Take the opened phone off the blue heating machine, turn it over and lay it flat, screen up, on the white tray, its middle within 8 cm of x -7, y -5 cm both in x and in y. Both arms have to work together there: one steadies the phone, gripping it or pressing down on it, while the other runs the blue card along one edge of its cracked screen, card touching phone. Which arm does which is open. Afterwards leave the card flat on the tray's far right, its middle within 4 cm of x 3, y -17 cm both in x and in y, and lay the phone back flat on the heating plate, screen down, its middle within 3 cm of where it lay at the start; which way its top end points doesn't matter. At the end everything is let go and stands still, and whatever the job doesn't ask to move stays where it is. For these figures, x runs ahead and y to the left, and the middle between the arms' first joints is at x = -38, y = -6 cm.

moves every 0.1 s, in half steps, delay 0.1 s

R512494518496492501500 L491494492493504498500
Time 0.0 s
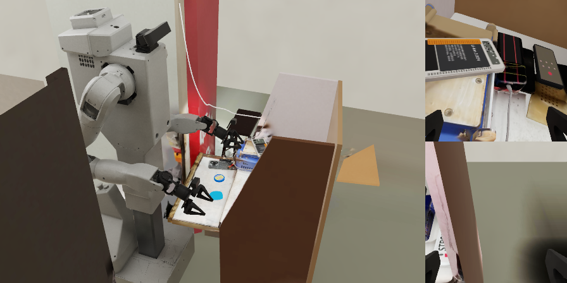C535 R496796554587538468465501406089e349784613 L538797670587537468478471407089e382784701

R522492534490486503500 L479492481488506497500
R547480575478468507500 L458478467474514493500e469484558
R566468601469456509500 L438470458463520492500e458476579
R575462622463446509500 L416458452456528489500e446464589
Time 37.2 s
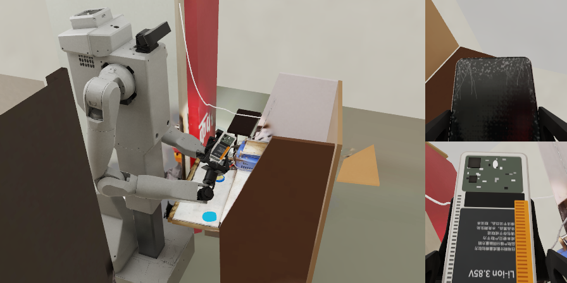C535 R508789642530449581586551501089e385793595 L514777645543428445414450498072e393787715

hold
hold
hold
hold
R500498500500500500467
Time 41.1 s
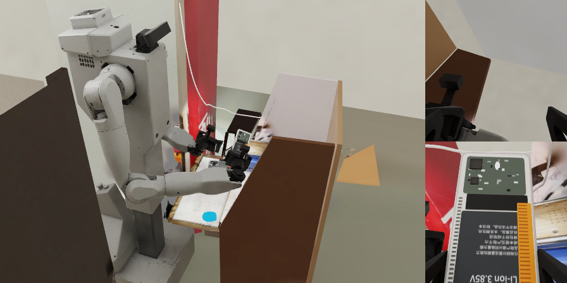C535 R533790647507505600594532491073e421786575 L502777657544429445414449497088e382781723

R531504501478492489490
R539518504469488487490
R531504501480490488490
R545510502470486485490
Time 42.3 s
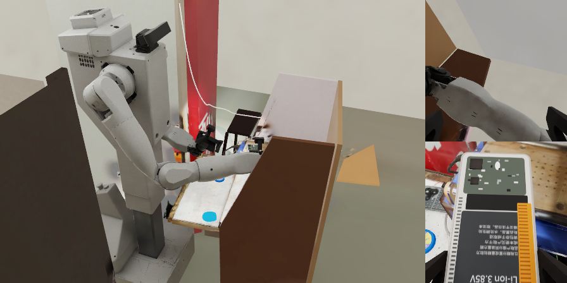C535 R555802647490561578599506509073e456766572 L502777657544429445414449497088e382781723

R553494563480490488490
R526498597495496494490
R507510602
R498522591
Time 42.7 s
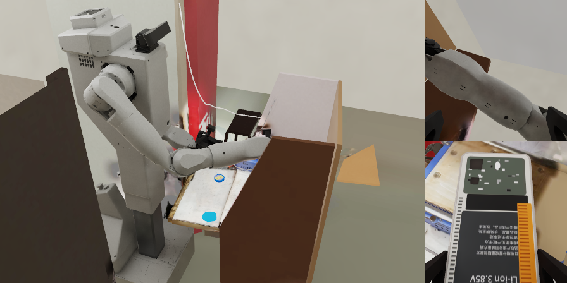C535 R565800659491571569599499514073e468757581 L502777657544429445414449497088e382781723

R501522558
R503522533
R504518512
R505518503e507492502
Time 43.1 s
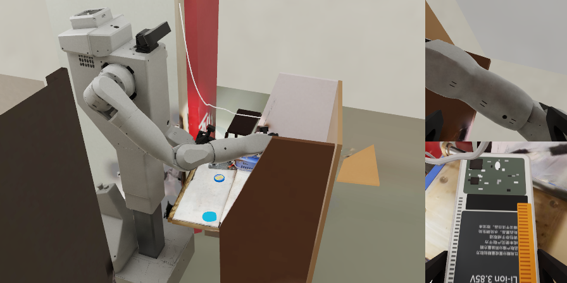C535 R564804670489571570599500515073e470758590 L502777657544429445414449497088e382781723

R503514500e506492495
R503506498
R503504498
R503506498
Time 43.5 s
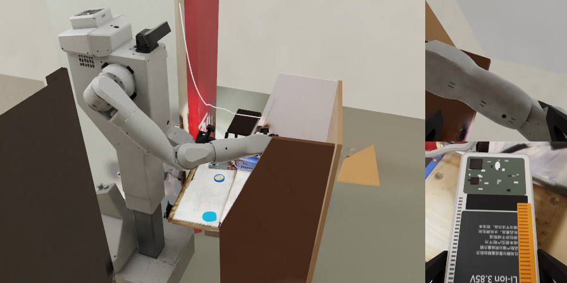C535 R564806670489571570599500515073e470757589 L502777657544429445414449497088e382781723

R502504499
R503504498
R502506499
R503504500
R503502498
R504502499
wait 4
R500500497500500500518
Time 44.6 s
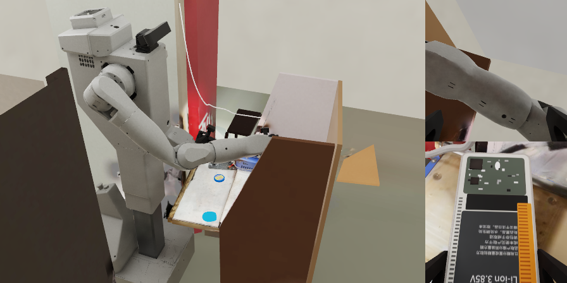C535 R564806670490571570599500514073e470757589 L502777657544429445414449497088e382781723

R500498497500500500518
R499492498498498501516
R491484502
R488466489
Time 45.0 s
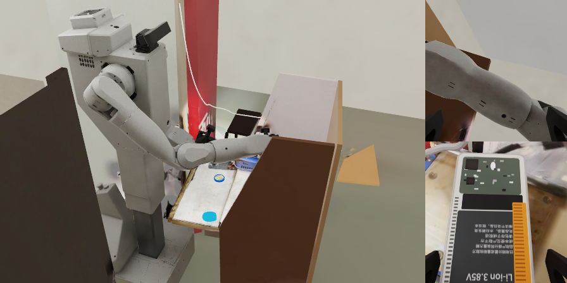C535 R565806670491571570599499514089e470757589 L502777657544429445414449497088e382781723

R486450476
R479440448
R476442425e481498413
R475458430e480498424
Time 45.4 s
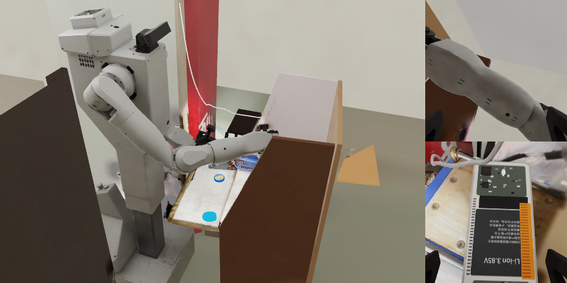C535 R562797665490571569599499515089e469757582 L502777657544429445414449497088e382781723

R481472444
R486484476
R487488500
R489494506
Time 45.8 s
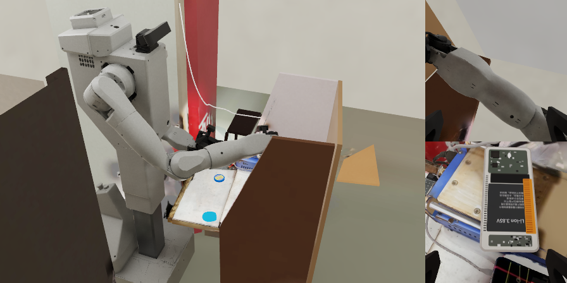C535 R561793655492572569599499514089e467756572 L502777657544429445414449497088e382781723

R489494506
R494496505
R497496502
hold
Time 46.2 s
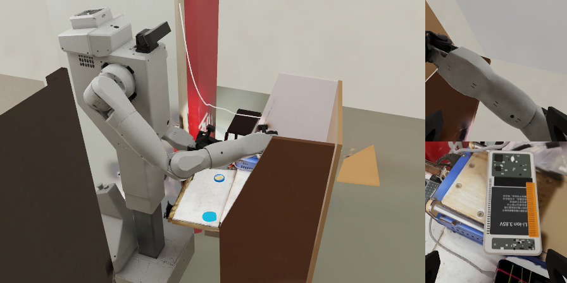C535 R560792655490572569599499515089e467756572 L502777657544429445414449497088e382781723

hold
hold
hold
hold
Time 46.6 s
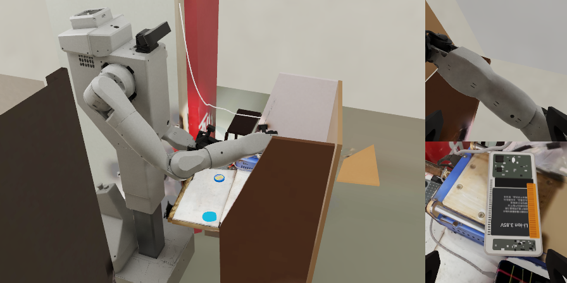C535 R560792655490572569599500515089e467756572 L502777657544429445414449497088e382781723

hold
hold
hold
hold
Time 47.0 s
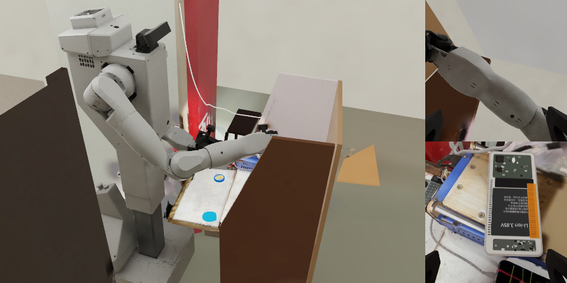C535 R560792655490572569599500515089e467756572 L502777657544429445414449497088e382781723

hold
hold
hold
hold
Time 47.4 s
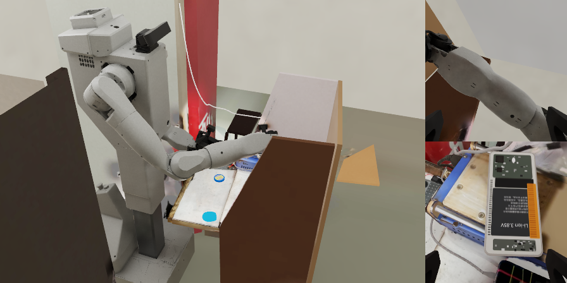C535 R560792655490572569599500515089e467756572 L502777657544429445414449497088e382781723

done
